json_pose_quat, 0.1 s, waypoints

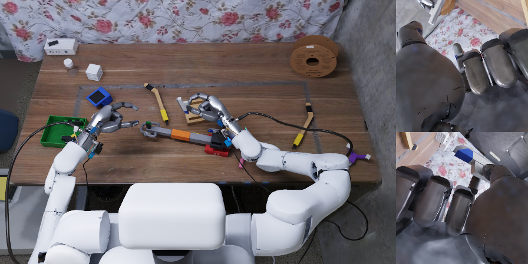R 542 6 211, 1 100 -5, -98 2 19, 6, tips -47 -156 230, -47 -170 230, -23 -145 131, -4 -146 130, 13 -153 123. L 469 189 237, 8 -95 -29, 96 15 -23, 56, tips -66 141 220, -67 207 219, -29 158 121, -10 158 117, 5 162 110. Camera -166 -42 1252, 50 1 -87, 1 -100 0
{"right": {"position": [0.542, 0.006, 0.211], "rotation": [0.442, -0.459, 0.562, 0.528], "gripper": 0.006, "thumb": [-0.047, -0.156, 0.230], "index": [-0.047, -0.170, 0.230], "middle": [-0.023, -0.145, 0.131], "ring": [-0.004, -0.146, 0.130], "little": [0.013, -0.153, 0.123]}, "left": {"position": [0.469, 0.189, 0.237], "rotation": [0.388, 0.470, 0.650, -0.454], "gripper": 0.056, "thumb": [-0.066, 0.141, 0.220], "index": [-0.067, 0.207, 0.219], "middle": [-0.029, 0.158, 0.121], "ring": [-0.010, 0.158, 0.117], "little": [0.005, 0.162, 0.110]}}

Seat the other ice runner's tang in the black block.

{"right": {"position": [0.522, 0.016, 0.231], "rotation": [0.477, -0.401, 0.527, 0.578], "gripper": 0.000}, "left": {"position": [0.464, 0.169, 0.232], "rotation": [0.427, 0.424, 0.619, -0.505], "thumb": [-0.067, 0.140, 0.220]}}
